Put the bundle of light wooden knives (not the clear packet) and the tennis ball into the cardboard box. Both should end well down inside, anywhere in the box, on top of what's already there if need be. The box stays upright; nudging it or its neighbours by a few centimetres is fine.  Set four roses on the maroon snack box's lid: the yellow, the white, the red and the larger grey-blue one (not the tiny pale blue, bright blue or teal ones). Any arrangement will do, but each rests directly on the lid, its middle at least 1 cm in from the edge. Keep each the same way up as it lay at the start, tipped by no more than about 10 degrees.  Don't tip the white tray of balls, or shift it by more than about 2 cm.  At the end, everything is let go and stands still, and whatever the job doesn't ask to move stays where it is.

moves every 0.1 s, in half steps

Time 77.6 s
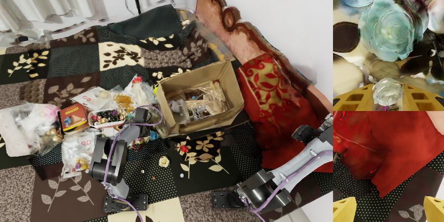C558 R638677327535585539573502432069 L463737364495592540599499516024

L503422477
L504434488508498503490
L503458497505498502490
L500474500505498502490
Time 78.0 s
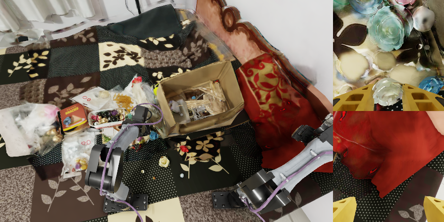C558 R638677327535585539573502432069 L464730363495591540599498516024

L500488500504498500490
L499502498502500499490
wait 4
L482486482499508498508
L462470466495514498500
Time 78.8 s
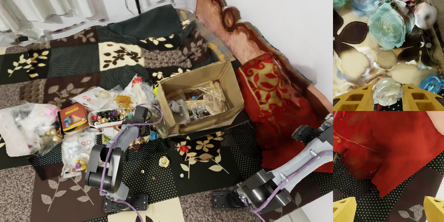C558 R638677327535585539573502432069 L463730361495592539599499515025

L437430468498520494500
L423398476501526493500
L407388480501528491500
L401384485501532491500
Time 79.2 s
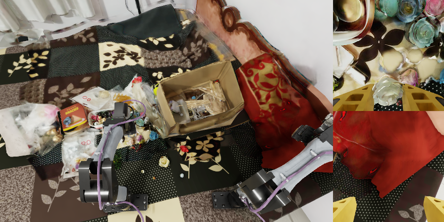C558 R638677327535585539573502432069 L446717360499591541599496511025

L389408498494530490500
L385432509488528487500
L382456534486526486500
L379476543486522486500
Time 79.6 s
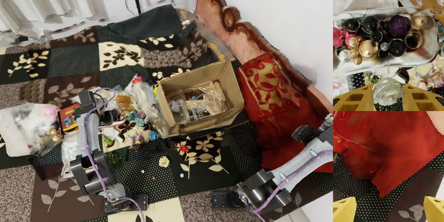C558 R638677327535585539573502432069 L421704366503591540599494508025

L380482550489522489500
L378480555494520492500
L378486557500518494500
L380498554502516495500
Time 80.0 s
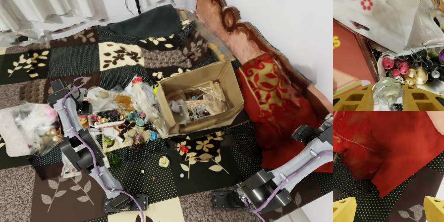C558 R638677327535585539573502432069 L395700378503591541600495505025

L395514543502514495500
L410524539502512495500
L441546531502510495500
L464564523502506495500
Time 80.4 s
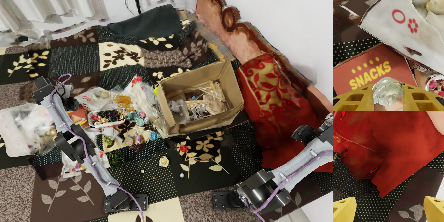C558 R638677327535585539573502432069 L378704385501590543600497503025

L491536510506506498500
L498502510512504502500
L501490508514504503500
L501480508514504503500
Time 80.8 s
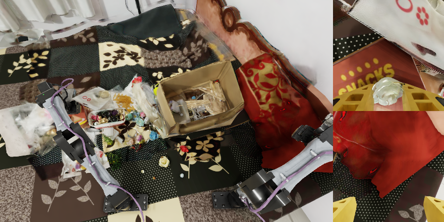C558 R638677327535585539573502432069 L377712384503591541600496503025

L502470506514504503500
L504462505512504504500
L503476503505500502500
L501490502498498501500
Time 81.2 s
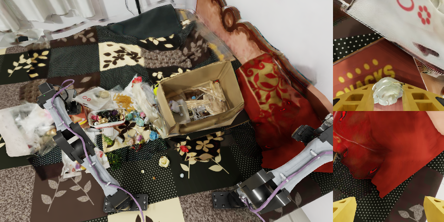C558 R638677327535585539573502432069 L377713385502591541600496503025

L501490502
L500490500
L500496496
L500500496
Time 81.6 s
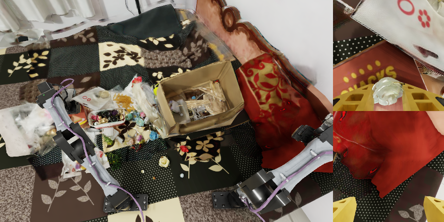C558 R638677327535585539573502432069 L377711385501591542600497503025

L500500496
L500498496
L502500495
L500500496
L500500496
L500500496
L502500495
L502500495
L500498496
L500498496
L501498497499498498520
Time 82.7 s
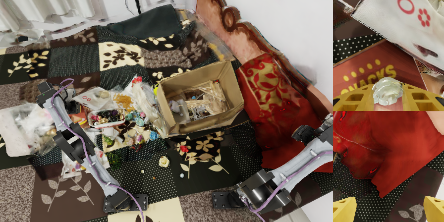C558 R638677327535585539573502432069 L377711385501591542600497503028

L501500497499498498520
L501500497497498499511
hold
hold
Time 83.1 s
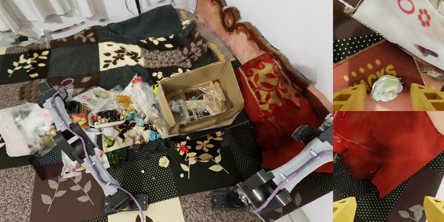C558 R638677327535585539573502432069 L377711385501591542600497503044

hold
L509480490497500497500
L517462484
L555430475501516497506
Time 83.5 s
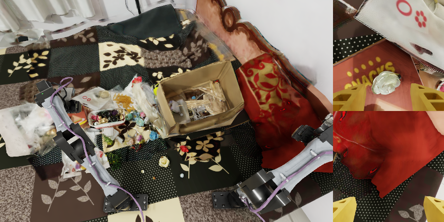C558 R638677327535585539573502432069 L377708384501591541600497503045

L591406464506528500506
L624412453513540505523
L646422451521548513520
L659458445522548511516
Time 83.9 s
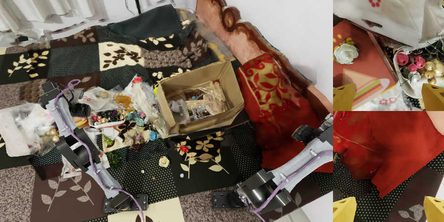C558 R638677327535585539573502432069 L394701373507592539599497489069

L652488450523546508506
L651512446521542504500
L649518443522538500500
L651518440521534498500
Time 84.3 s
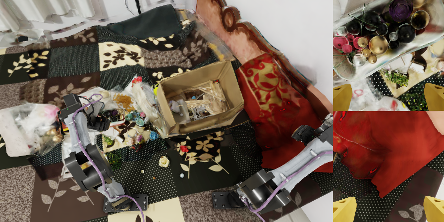C558 R638677327535585539573502432069 L419706360513592538596498472074

L651516440522530495500
L643524437518526497500
L637532433513522499500
L635536434512518497500
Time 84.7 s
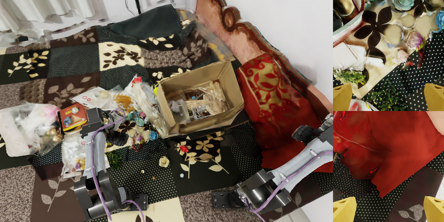C558 R638677327535585539573502432069 L443712346520590538590498457074

L633538434512516497500
L630540438514512497500
L629540440513508495500
L627538446517506493500
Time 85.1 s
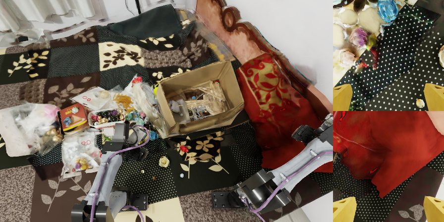C558 R638677327535585539573502432069 L466719333527589536583498444074

L626534450518504491500
L612530458518504491500
L600524465516506491500
L569520478513504495500
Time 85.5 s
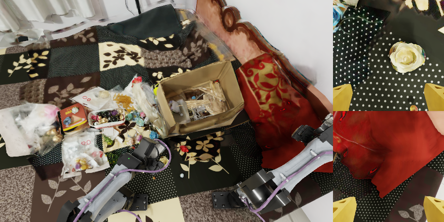C558 R638677327535585539573502432069 L485726322533588534574498433074

L548520485507504497500
L522516495506502498500
L508514499504502498500
L502506499502502499500
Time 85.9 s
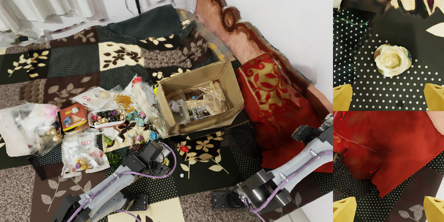C558 R638677327535585539573502432069 L489727320534588533573498431074

L499502498500502500500
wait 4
L515520509508500494500
L530540520515500489500
L536560524513500490500
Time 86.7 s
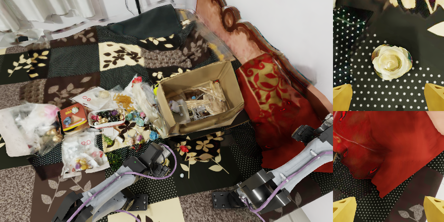C558 R638677327535585539573502432069 L490732320534588533572498431074

L540562529513500490500
L535540531513500490500
L528526525512500493500
L521514519510500494500
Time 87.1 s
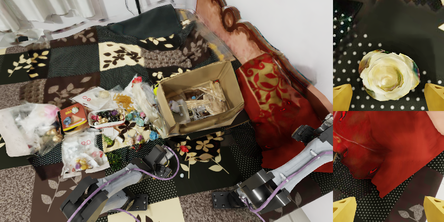C558 R638677327535585539573502432069 L493741322534588533572498430074

L514512514508500494500
L511514511507498497500
L508514510506498498500
L508514510
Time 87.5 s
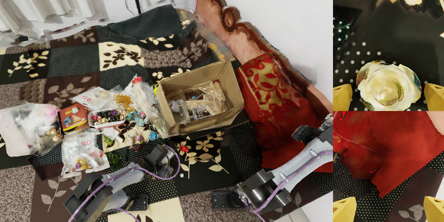C558 R638677327535585539573502432069 L495742323536587534572498430074

L504518505
L497518499
L492520492500500504500
L490516491494500507500
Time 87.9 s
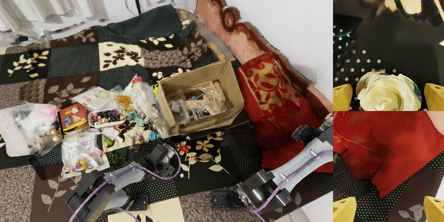C558 R638677327535585539573502432069 L496742325538586536572498430074

L492510490492500508500
L492510490492500508460
L492510490492500508460
L492512490494500507460
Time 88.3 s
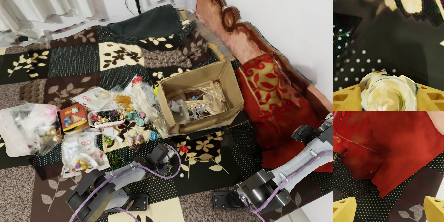C558 R638677327535585539573502432069 L496742325537586535572498430048

L492510490493500505460
L492510490495500504460
L492510490495500504460
L486492482495500504490
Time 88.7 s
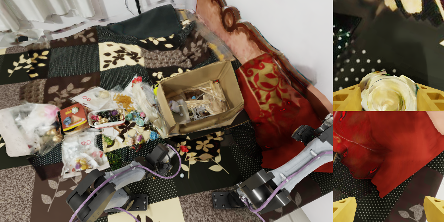C558 R638677327535585539573502432069 L496742325536586535572498430048

L479474474495502504490
L472452468495502504490
L472436468
L483440481
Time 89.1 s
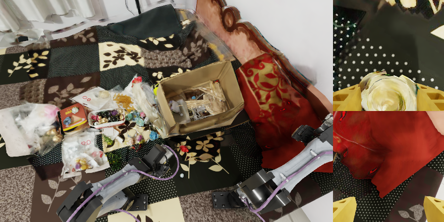C558 R638677327535585539573502432069 L493735321536587534572498430048

L490454487500502500490
L496476495500502500490
L503484501504502498490
L503496501502500499490
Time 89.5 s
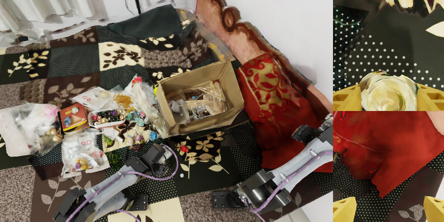C558 R638677327535585539573502432069 L492732320535588533572498430048

L500504500498498501490
L500504500
hold
hold
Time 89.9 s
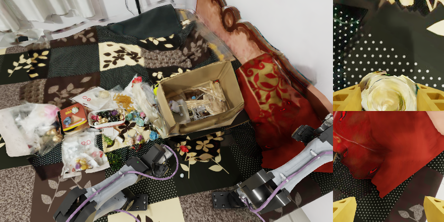C558 R638677327535585539573502432069 L491733319534588532572498431048

hold
hold
L481484512501494497508
L460468523503488497500
L423452538504474498500
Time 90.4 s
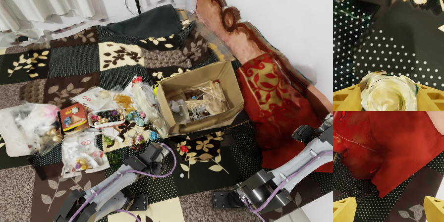C558 R638677327535585539573502432069 L486732322531588535577498437048

L402440547506468498500
L380440556502458499500
L366448558496452502500
L361448562494446500500
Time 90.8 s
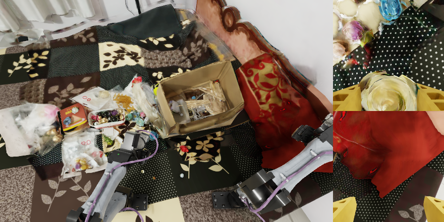C558 R638677327535585539573502432069 L464722333517588545594499466048

L363448565495444498500
L354450567494438500500
L345450566494430502500
L343452565493428503500
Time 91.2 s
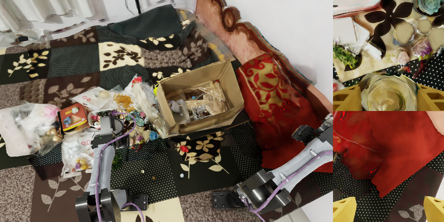C558 R638677327535585539573502432069 L439714346499589545600499505048

L342452563492426501500
L343456560492426501500
L344458558492426501500
L347462554490428502500
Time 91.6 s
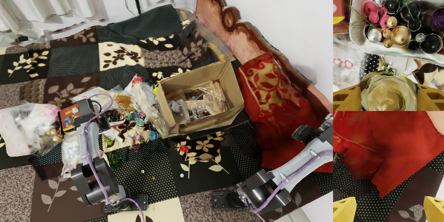C558 R638677327535585539573502432069 L413707358483590540591499542048

L346464553490430502500
L346470551490432502500
L347476548492434501500
L348488545495438504500
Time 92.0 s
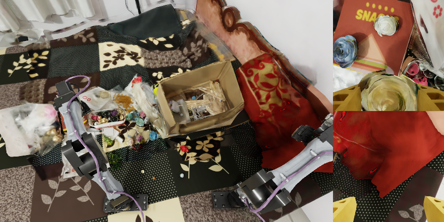C558 R638677327535585539573502432069 L387700372470590532572499570048

L349498543498444505500
L366516536500452504500
L377528531502460506500
L410542522502474506500
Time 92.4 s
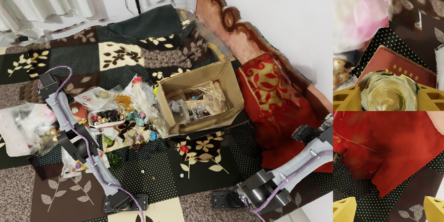C558 R638677327535585539573502432069 L365701382460587529554497584048

L433546521503484507500
L466526506501492508500
L478500500505496511500
L484498498505496511500
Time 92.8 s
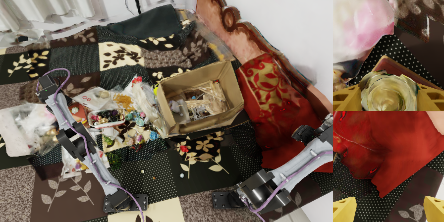C558 R638677327535585539573502432069 L362708383460588527551497586048

L488498492504496509500
L487476495506496510500
L487462495507498512500
L494472502505500507500
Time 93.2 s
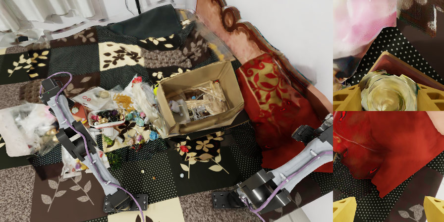C558 R638677327535585539573502432069 L362712382461589525551498586048

L505492507501502502500
L505492507
L502492504
L499492503
L499492503
L499492503
L499492503
L499492503
L499494503
L501494502
L501496502
L501496502
L501496502
L501496502
L501496502
L501496502
L501496502
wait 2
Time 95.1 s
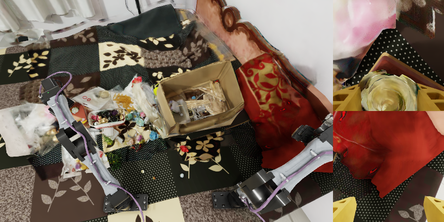C558 R638677327535585539573502432069 L362711383461588526551498586048

L501496502500502500514
L501498502500502500514
L502500499500502500509
hold
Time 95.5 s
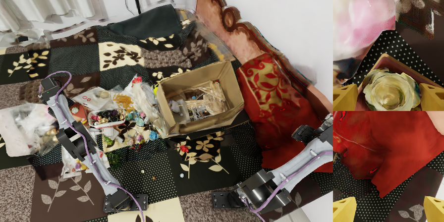C558 R638677327535585539573502432069 L362711383460588526551498586061

hold
hold
L509476501498506501500
L515450500499512503500
L551394518508532510500
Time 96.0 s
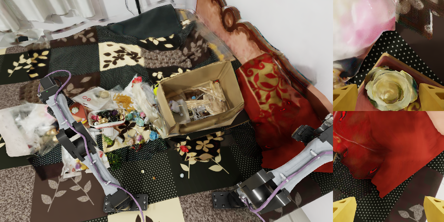C558 R638677327535585539573502432069 L362707383460588527553498585061

L586354536519550514500
L634366553521574519500
L663384565523592525500
L680422564519600525505
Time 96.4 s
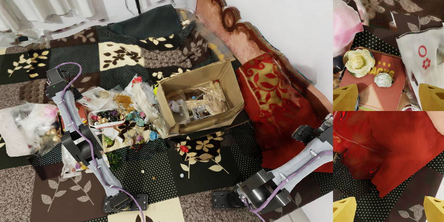C558 R638677327535585539573502432069 L381692388466583543577499563062

L676444570517604525505
L676460570517604525500
L679464567518604523500
L683464567525604518500
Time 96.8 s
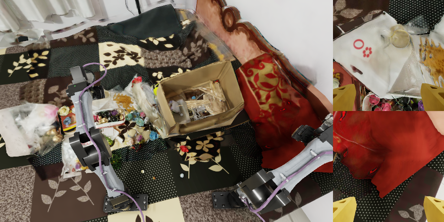C558 R638677327535585539573502432069 L409691396486581557598505518066

L687464570529606512500
L688504572525606503500
L687542576520608496500
L684554578523606493500
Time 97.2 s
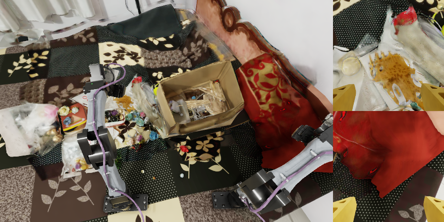C558 R638677327535585539573502432069 L436693406515576563595507469066

L681564581524606490500
L672564572527600487500
L666550566532598483500
L645544546525584481500
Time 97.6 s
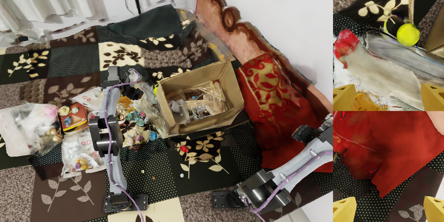C558 R638677327535585539573502432069 L460707416547571552571504430066

L625548531514572481500
L591540516507550486500
L566534507502534488500
L540522498496520491500
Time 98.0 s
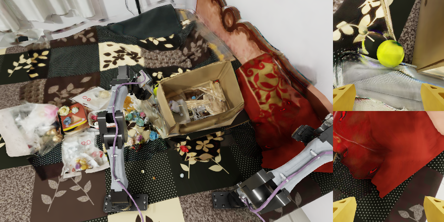C558 R638677327535585539573502432069 L471714420559568543555505417066

L527514497497512493500
L508516499495502498500
L495522498494496500500
L497522497494498500500
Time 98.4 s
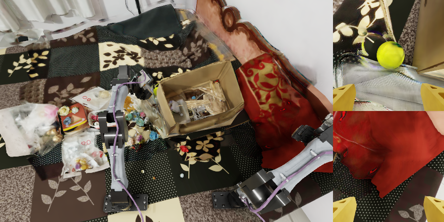C558 R638677327535585539573502432069 L472714421559568543555506416066

L497522497494498500500
L498522496494498500500
L500520496493498499500
L500520496493500499500
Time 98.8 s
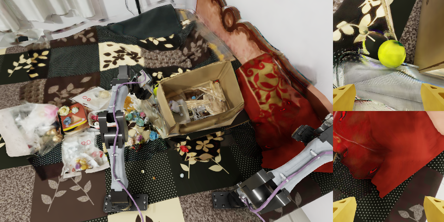C558 R638677327535585539573502432069 L471714421559568544555506417066

L500520496495500498500
L500520496495500498500
L501520497495500498500
L501520497495500498500
L501520497495500498500
L501520497495500498500
L501520497495500498500
L503520497495500498500
L527536513497504493500
L553550528501510487500
L570560543504510488500
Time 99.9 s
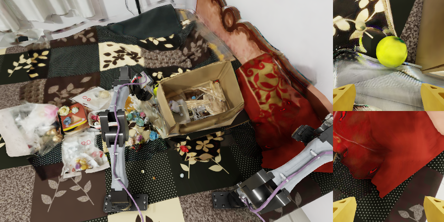C558 R638677327535585539573502432069 L473721423559569541555503417066

L582550553510512487500
L572532553512508493500
L552524552512502497500
L546528537508502499500
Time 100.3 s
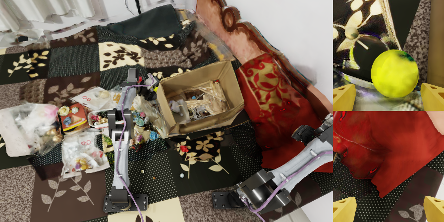C558 R638677327535585539573502432069 L481729430562567541553504415066

L545530525
L532524519
L528524515
L524522510
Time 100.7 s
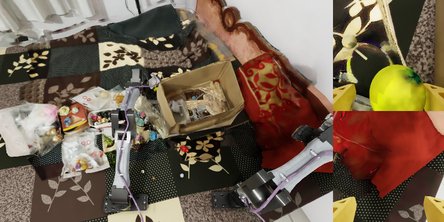C558 R638677327535585539573502432069 L484731432562566543553506415066

L519522505
L511518495494502502500
L504518490493502503500
L504518490493502503460
